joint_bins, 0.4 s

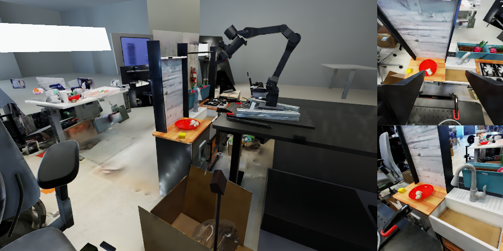R joints 1 74 69 -41 -2 -3, 364 13 531, 70 5 -71, 7 -100 1, 84. Camera 1 1207 593, 40 -83 -38, -90 -43 0

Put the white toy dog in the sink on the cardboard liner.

138 183 113 158 109 90 222
